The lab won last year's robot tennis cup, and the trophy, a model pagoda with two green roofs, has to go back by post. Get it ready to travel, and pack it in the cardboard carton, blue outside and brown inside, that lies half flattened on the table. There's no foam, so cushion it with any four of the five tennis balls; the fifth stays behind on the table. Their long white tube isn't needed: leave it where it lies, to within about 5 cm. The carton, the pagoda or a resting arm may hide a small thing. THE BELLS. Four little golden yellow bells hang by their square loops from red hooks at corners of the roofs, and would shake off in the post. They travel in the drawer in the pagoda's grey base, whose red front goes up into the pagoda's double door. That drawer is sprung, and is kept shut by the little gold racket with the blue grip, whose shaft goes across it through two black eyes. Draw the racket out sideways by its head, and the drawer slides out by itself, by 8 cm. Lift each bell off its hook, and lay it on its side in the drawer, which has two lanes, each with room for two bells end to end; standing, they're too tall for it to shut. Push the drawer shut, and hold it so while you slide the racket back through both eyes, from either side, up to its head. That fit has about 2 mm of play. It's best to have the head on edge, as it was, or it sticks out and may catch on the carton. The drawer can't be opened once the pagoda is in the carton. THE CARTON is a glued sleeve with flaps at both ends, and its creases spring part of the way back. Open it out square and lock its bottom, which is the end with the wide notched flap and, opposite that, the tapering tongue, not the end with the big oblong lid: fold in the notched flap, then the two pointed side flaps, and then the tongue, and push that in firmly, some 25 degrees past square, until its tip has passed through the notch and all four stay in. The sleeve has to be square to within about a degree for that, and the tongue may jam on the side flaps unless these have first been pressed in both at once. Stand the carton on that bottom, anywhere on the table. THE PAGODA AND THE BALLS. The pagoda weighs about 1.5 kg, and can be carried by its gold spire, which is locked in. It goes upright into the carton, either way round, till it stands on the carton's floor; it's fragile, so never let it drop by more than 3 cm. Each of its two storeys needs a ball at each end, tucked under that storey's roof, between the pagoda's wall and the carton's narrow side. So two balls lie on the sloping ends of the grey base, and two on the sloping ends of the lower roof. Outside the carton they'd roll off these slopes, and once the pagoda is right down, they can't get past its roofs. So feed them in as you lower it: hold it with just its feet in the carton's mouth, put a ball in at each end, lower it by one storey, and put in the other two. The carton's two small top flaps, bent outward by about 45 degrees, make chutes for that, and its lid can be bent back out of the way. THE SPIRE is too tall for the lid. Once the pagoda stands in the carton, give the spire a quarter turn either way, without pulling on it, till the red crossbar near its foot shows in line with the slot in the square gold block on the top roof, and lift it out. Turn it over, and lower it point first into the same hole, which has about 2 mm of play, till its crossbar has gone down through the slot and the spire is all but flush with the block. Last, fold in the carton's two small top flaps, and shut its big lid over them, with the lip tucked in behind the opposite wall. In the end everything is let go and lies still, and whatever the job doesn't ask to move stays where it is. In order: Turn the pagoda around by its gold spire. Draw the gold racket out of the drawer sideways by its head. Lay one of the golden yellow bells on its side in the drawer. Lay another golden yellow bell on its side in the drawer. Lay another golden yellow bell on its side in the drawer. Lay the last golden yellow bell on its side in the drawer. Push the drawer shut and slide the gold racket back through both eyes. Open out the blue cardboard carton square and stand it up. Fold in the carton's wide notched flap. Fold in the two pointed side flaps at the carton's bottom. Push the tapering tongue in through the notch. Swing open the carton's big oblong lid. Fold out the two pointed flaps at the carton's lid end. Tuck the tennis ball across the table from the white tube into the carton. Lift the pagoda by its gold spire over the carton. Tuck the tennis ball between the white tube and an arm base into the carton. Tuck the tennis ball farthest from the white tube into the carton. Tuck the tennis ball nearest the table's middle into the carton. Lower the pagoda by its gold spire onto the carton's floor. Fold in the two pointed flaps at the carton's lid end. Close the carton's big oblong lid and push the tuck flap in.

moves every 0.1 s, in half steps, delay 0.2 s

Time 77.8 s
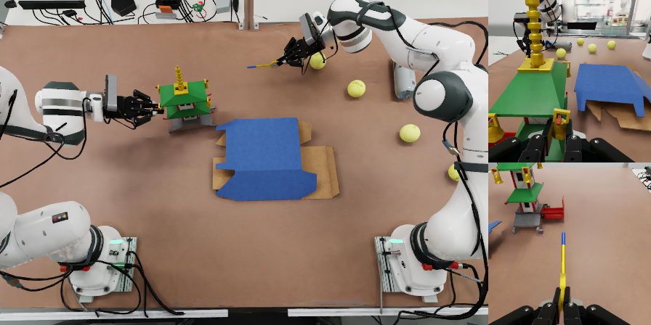C570 R530737439418556486484501599007e625652346 L428722380593534514515500401020e368601301

L492496498
L492496498
L494496498
L496496500
L496496500
L496496500
L496496500
L498496500
L500496500
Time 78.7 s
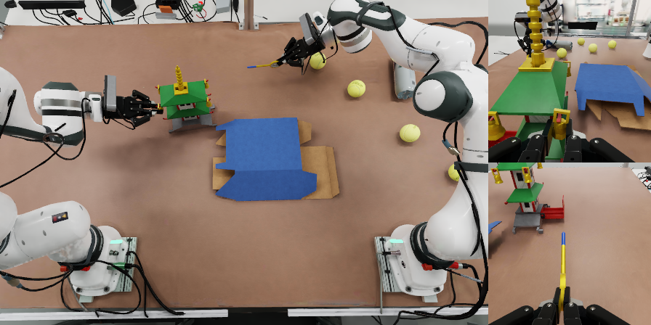C570 R530737439418556486484501599007e625652346 L428722380593534514515500401020e368601300

L502496500
L502496500
L502496500
L502496502
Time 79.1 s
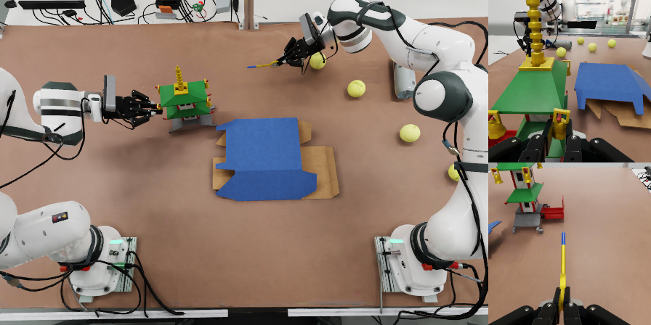C570 R530737439418556486484501599007e625652346 L427722380593534514515500401020e368601300

L502496502
L498494502
L494492502
L488492502
L484492502
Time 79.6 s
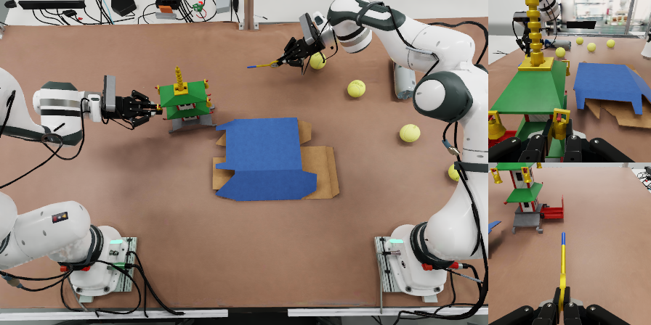C570 R530737440418556486484501599007e625652346 L427722380593534513514500401020e368601300

L480490502
L478490500
L482490500
L482490500
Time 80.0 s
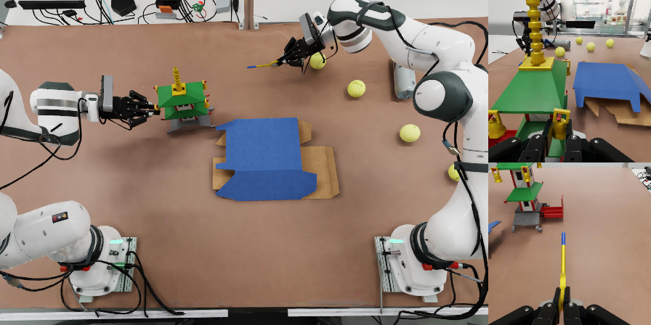C570 R530737440418556486484501599007e625652346 L425721379593535513514500401020e368601300

L484490500
L482490500
L480488500
L480488498
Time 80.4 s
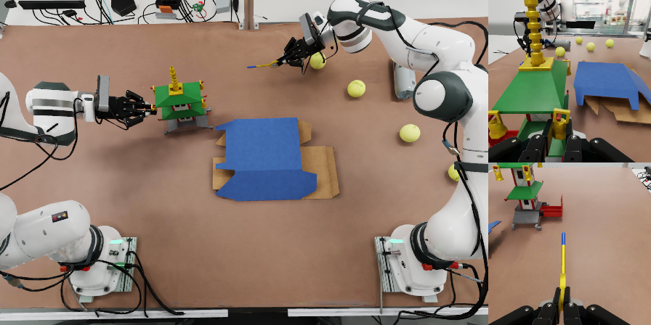C570 R530737440418556486484501599007e625652346 L422721379593535513514500401020e367601299

L486490500
L492492500
L498492500
L500494500
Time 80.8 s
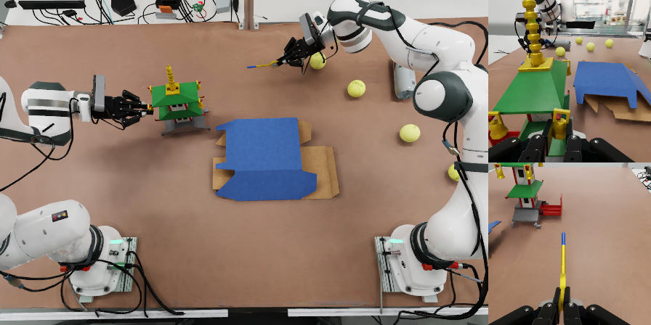C570 R530737440418556486484501599007e625652346 L420720379593535513514500401020e367601299

L500494500
L498494500
L498496500
hold
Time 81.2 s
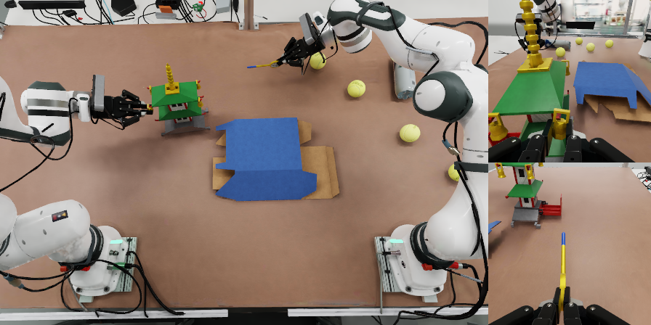C570 R530737440418556486484501599007e625652346 L420720379593534513514500401020e367601299

hold
hold
hold
hold
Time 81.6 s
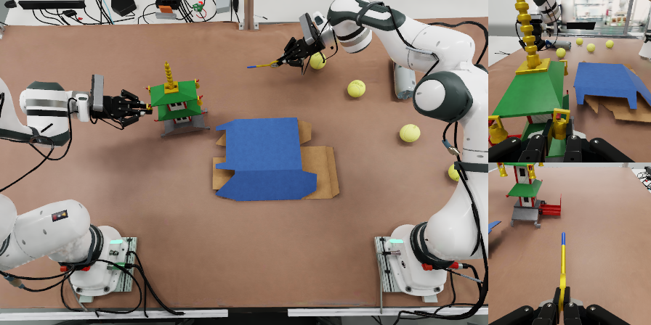C570 R530737440418556486484501599007e625652346 L419719379593534513514500401020e367600298

hold
L504502498
L504504496
L504504492
L506506490
L506506490
L506508490
L506508492
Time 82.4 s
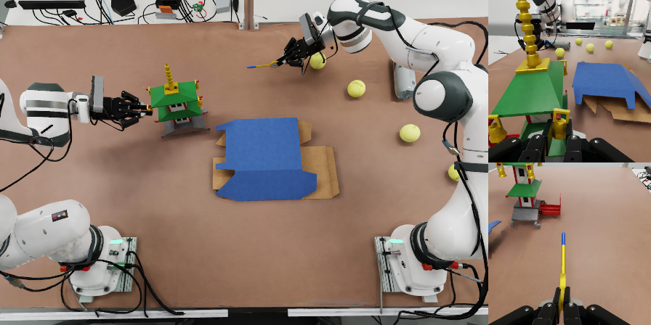C570 R530737439418556486484501599007e625652346 L419720378593534513514499401020e367600298

L506508492
L504506494
L500506496
L494504498
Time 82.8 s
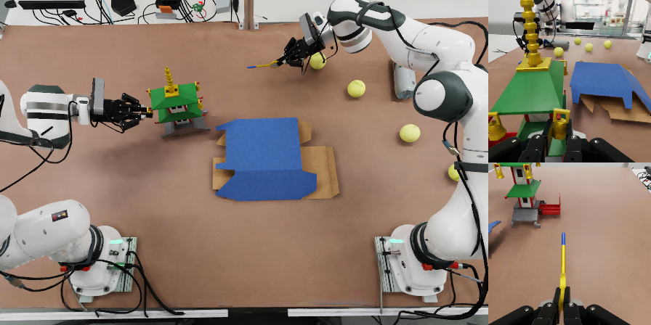C570 R530737439418556486484501599007e625652346 L420721376593534512514498401020e367600298

L490502498
L482500498
L476498496506500500490
L480498496506502500490
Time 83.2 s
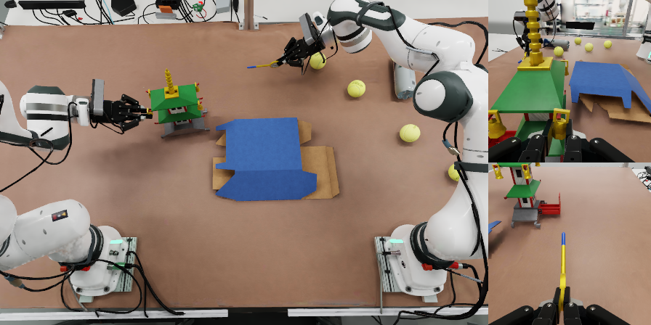C570 R530737439418556486484501599007e625652346 L419721375593534513514498401020e367600297

L480498494506502500490
L480498494506502500490
L478498492506504502490
L476498492506504502490
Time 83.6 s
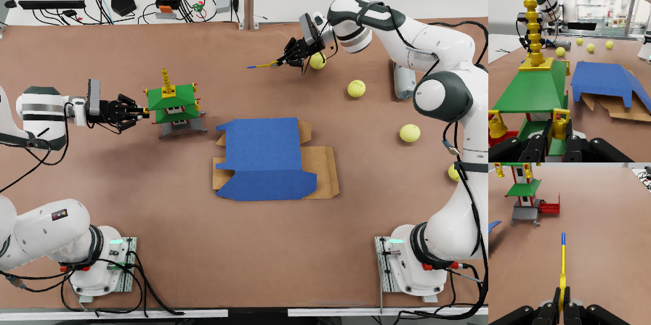C570 R530737439418556486484501599007e625652346 L417720375593534514516498401020e366600297

L476498492506504502490
L484500494
L490500496
L494502496
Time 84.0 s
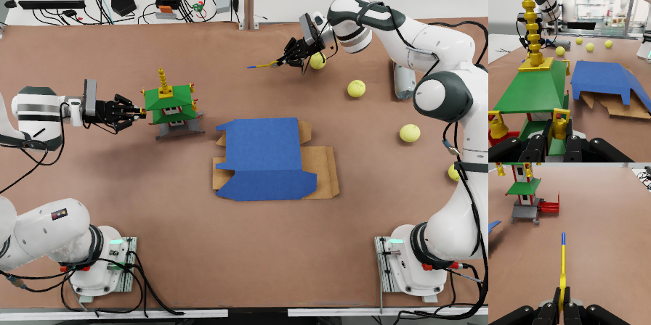C570 R530737439418556486484501599007e625652346 L414720375593534514515498401020e366600296

L496502496
L496502496
L496502496
L496502498
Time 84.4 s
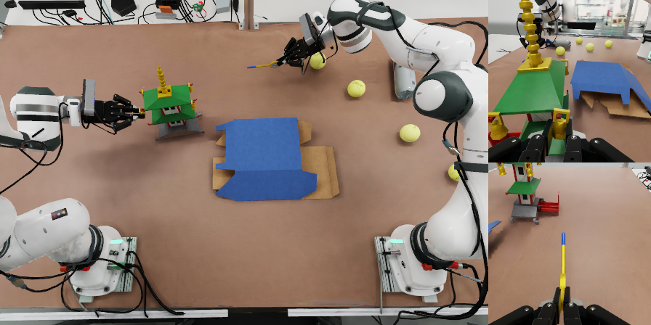C570 R530737439418556486484501599007e625652346 L413720375593534514515498401020e366600296

hold
hold
hold
hold
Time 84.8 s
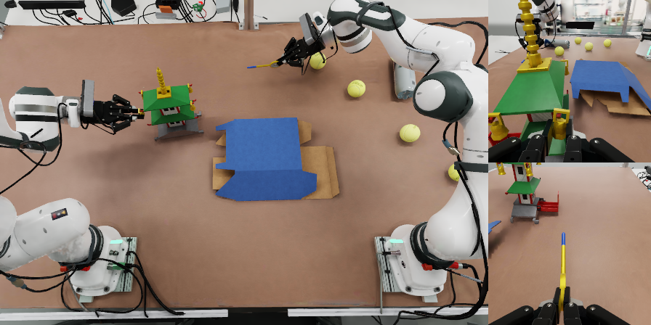C570 R530737439418556486484501599007e625652346 L412720374593534513514500401020e366600296

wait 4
L504504498
L504506494
L506506492
L506508490
L508510490
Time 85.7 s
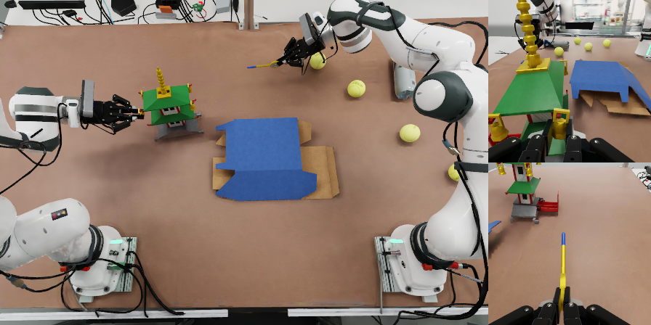C570 R530737439418556486484501599007e625652346 L413720374593534513514501401020e366600296

L508510488
L508510490
L508510490
L504508492
